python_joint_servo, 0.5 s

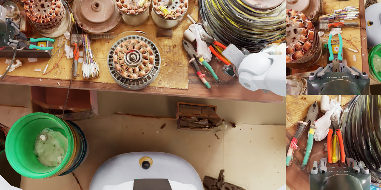R joints 35 52 -127 101 95 -17 22, 480 -301 435, 40 -4 -92, 67 -67 32, 57. L joints 151 44 -61 -54 -51 -17 56, 534 402 488, -1 -30 -95, -100 5 0, 19. Camera 142 16 1583, 19 0 -98, -2 -100 0
right.servo_j([0.615, 0.909, -2.214, 1.760, 1.664, -0.294, 0.389])
right.gripper.move(0.057)
left.servo_j([2.634, 0.768, -1.073, -0.945, -0.882, -0.292, 0.981])
left.gripper.move(0.019)

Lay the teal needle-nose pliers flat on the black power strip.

right.servo_j([0.614, 0.909, -2.212, 1.759, 1.661, -0.291, 0.385])
right.gripper.move(0.016)
left.servo_j([2.642, 0.769, -1.076, -0.937, -0.888, -0.303, 0.984])
left.gripper.move(0.045)
